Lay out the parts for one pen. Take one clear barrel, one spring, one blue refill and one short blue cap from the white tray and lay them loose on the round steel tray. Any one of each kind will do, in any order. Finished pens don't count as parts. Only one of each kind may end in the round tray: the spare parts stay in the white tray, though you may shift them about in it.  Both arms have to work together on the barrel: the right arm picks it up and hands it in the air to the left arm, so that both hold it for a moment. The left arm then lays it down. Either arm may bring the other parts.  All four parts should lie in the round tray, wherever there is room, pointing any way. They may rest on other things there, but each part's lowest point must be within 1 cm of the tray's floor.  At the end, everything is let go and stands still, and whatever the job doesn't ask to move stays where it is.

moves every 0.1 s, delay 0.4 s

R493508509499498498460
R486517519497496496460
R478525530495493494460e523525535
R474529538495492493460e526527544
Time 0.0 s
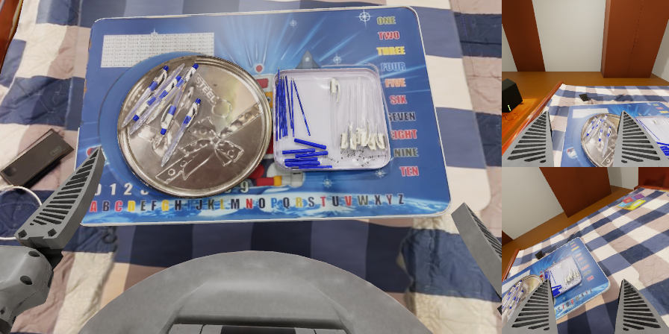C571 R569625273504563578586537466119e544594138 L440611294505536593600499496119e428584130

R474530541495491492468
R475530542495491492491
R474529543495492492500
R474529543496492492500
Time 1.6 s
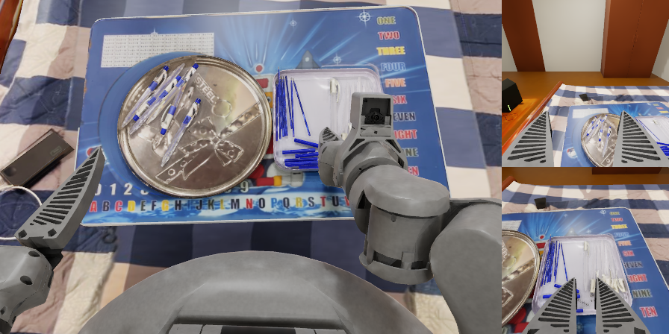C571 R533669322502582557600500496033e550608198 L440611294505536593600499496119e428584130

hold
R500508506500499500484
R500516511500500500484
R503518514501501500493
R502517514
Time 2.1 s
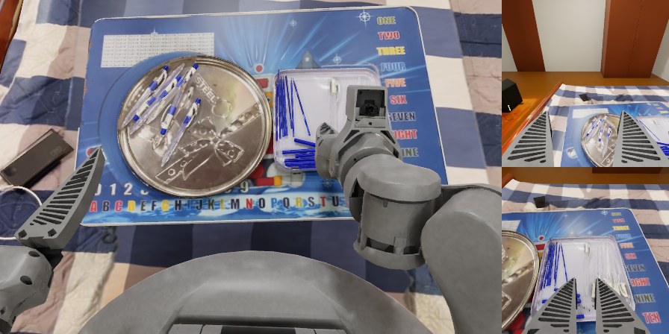C571 R533669323502582557600500496033e549607201 L440611294505536593600499496119e428584130

R503514512
R502510510
R501506507
R501503505
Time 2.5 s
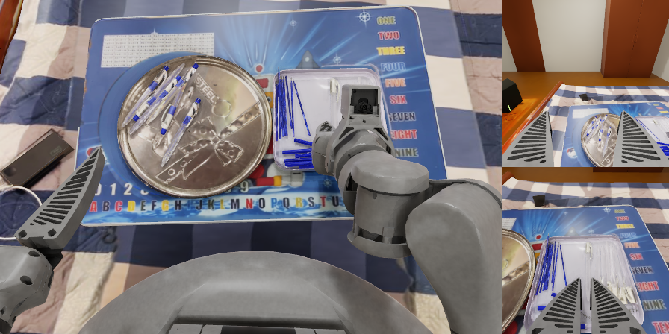C571 R533676327502582558600500497016e551607203 L440611294505536593600499496119e428584130

R501501503500500500484
R501500502500500500484
R500500501500500500492
R500500500500500500492
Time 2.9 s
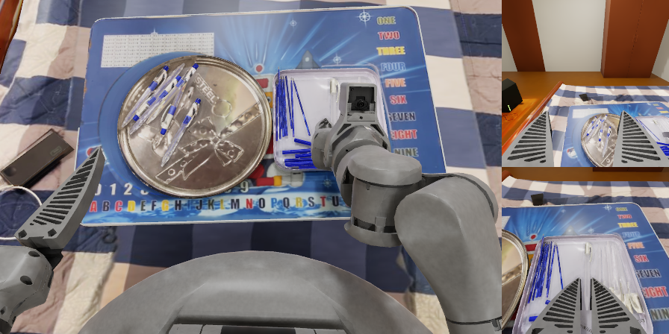C571 R533679329502582558600500496016e552607205 L440611294505536593600499496119e428584130

R500500500500500500492
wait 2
R499488500
R498477499
R493474499501493500492 L507506504500507504460
R488477497500487501492 L515512508500514507460
R487483496500479500492 L524518514501522511460
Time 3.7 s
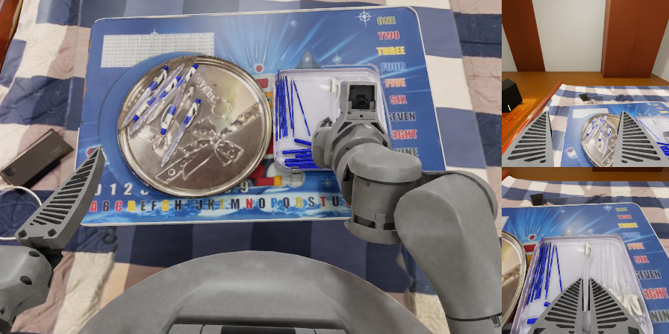C571 R533678330502582557600500497009e553606205 L440611294505536593600499496119e427584130

R484485496501474499492 L530521518501526513460
R487488495501472498492 L531522519501528514468
R488487496501472499492e566474527 L530521519502528515491
R490486498501473499492e563466530 L529522520502528516500
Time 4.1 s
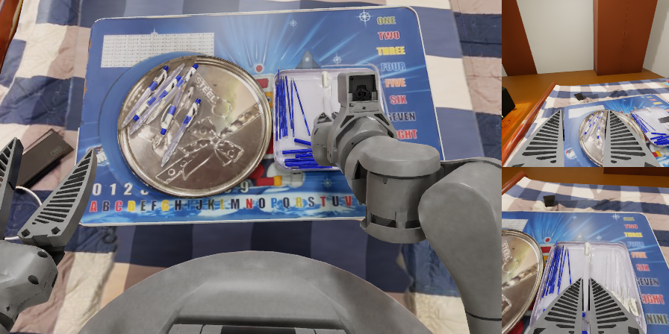C571 R527669328491582557599501514009e559605208 L445616296517537591597508478067e419584135

R494483503502474498492 L529522520502528516500
R492482505503474499492 L528521520502528515500
R489482504502474499492 L525520520502527515500
R487482504502473500492 L523519521502527516500
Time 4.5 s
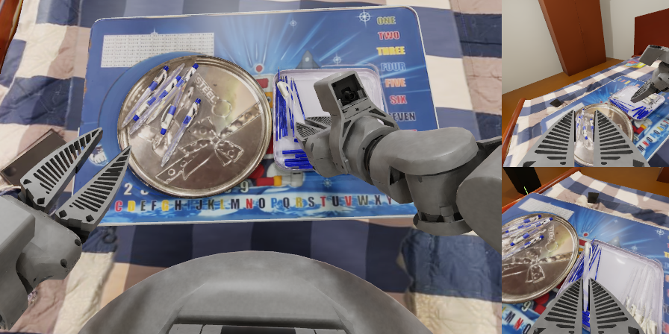C571 R517667323468582547585502553009e580598215 L458627302544542580579525444032e400585152

R484480505502473500492 L523518522503528516500
R484480505503474500492 L521516524503527515500
R482480504503475501492 L519514526503526515500
R483483503502479501492 L515509526504522513500
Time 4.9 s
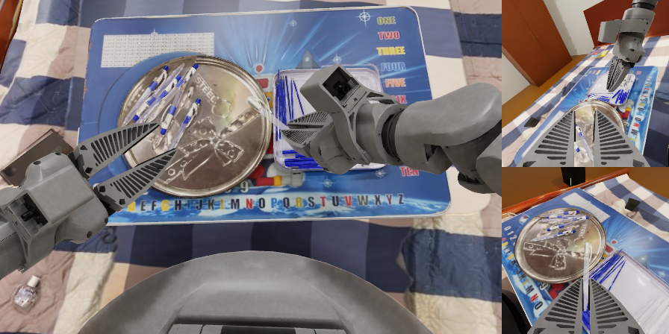C571 R510663320453582531557502582009e592585226 L472637306562552559545538419032e388583177

R485486503501482501492 L512504525504518510500
R488490502501487501492 L509502518503513507500
R490492502501491501492 L507499515503509505500
R494496501501495500492 L504498509502504502500
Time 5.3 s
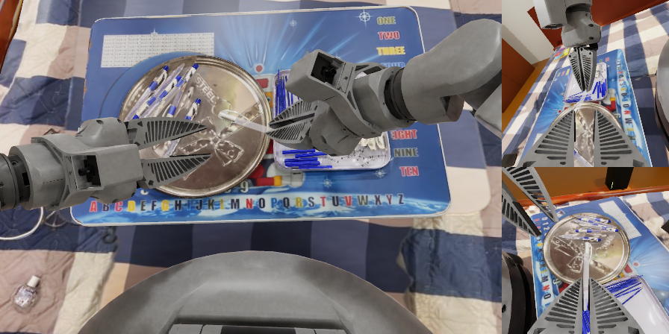C571 R504659319445582514526501597009e593577235 L482647311569564535505544410032e385580203

R497497501 L501497505
hold
hold
hold
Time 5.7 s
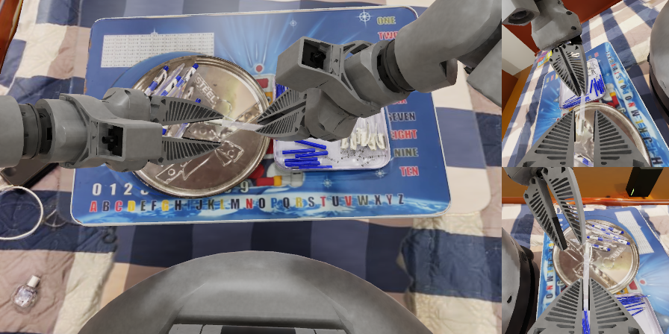C571 R501656319443582507512500599009e590574240 L485649316568568528489546412032e388579215

hold
L508507505500500501494
L516515508500500501494
L518515509
L515513510
L512510508
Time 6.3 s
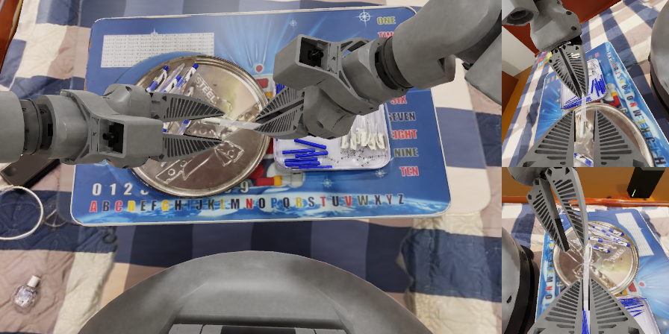C571 R500656319443582507512500599009e590574240 L486650316568568528489547412031e389580217

L510507506
L506503504500500499474
L503501501500500499474
L501500500500500500492
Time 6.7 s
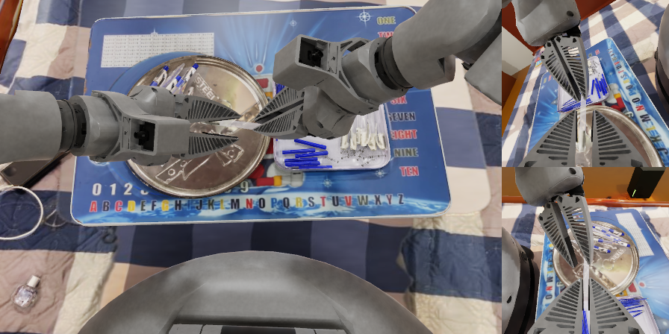C571 R500656319443582507512500599009e590574240 L492656319568568527489546412026e393582221

L501500500500500500493
L501500500500500500493
L501500500500500500493
hold
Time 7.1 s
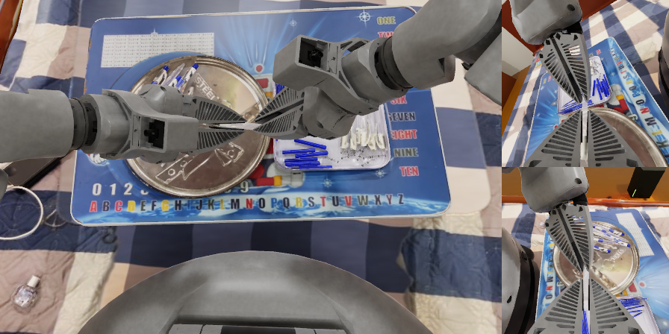C571 R500656319443582507512500599009e590574240 L493657320568568528489546412008e395583222

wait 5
R500500500500500500520
R500500500500500500520
R500500500500500500517
hold
hold
hold
hold
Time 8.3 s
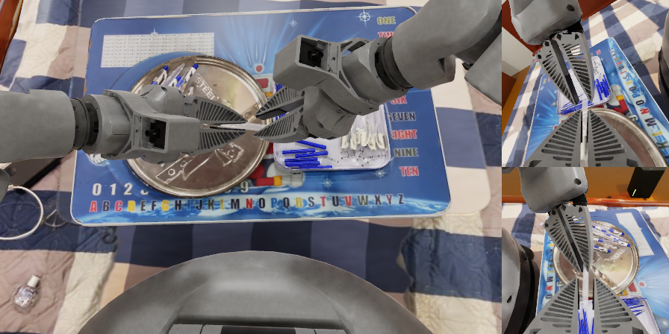C571 R500656319443582507512500599027e590574240 L493657320568568527489546412008e395583222

R510491500500500500507
R521482500500501500507
R533501504498505492500 L488502499
R540527508497509484500 L476505498499499500493
R534534507497509484500 L472511492490491499493
R526530508498508487500 L476516486481484498493
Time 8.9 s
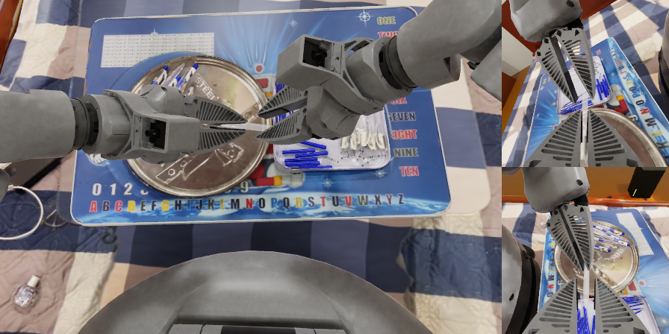C571 R504653318443582507512500599033e591573240 L493657320568568527489546412008e394583221

R518522506499505491500 L481520480477482497493
R512515504499504494500 L484521479477482497493
R507507503500502497500 L487520481478482497493
R503503502 L490517484480483497493e500499502
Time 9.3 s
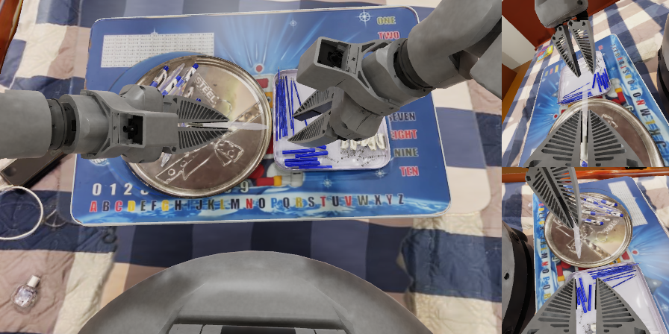C571 R518664320461592509523501597033e590572241 L484659319565571527500536407008e393582219

R501501501 L493519486486489498493e499498502
L489522491492494500493
L494523495496497499493
L499524496
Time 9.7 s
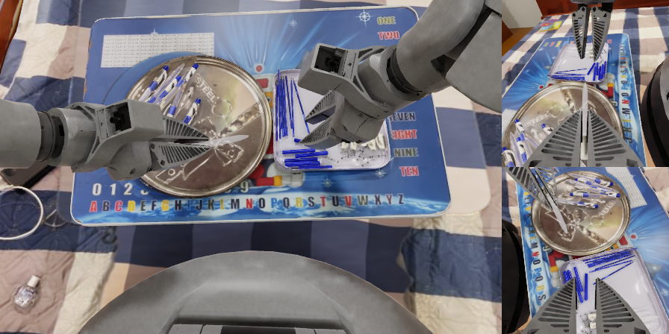C571 R520668321466594509526500597033e588573243 L479666313562575521525506403008e393584217

L502519496
L501515496
L501509497
L500505497
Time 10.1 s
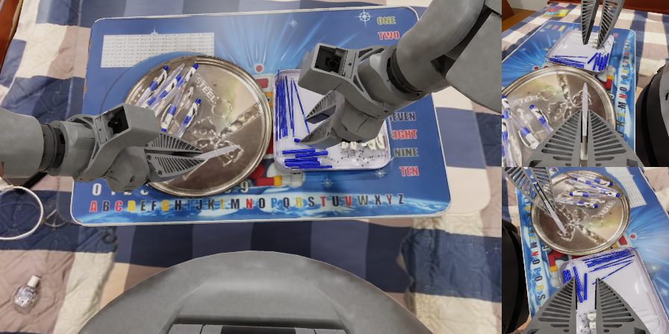C571 R521668321466594509526500597033e588573243 L475674312561577520531500405008e394584218

L500502498
L500502498
L500503498
L500503498
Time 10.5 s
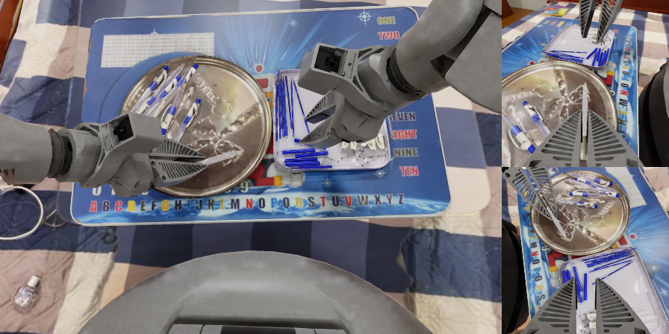C571 R521668321466594509526500597033e588573243 L476677311562576519531499405008e395585218

L500502498
hold
hold
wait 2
R497510501500500500480 L500500500500500500519
